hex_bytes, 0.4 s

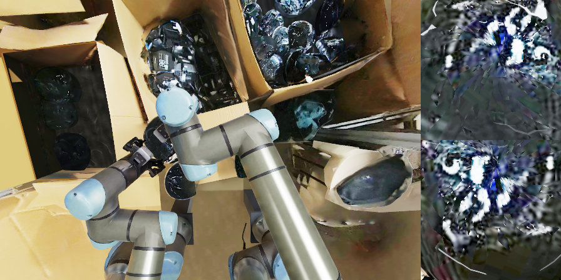R -95 639 -19, -10 99 -13, -67 3 74, 88. L -204 637 -118, 22 95 21, 67 0 -74, 88. Camera 1089, 1 99 -13, 100 -1 0

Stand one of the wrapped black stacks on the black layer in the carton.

8318057FB7E980E8450007D47D17F37E57F4836000
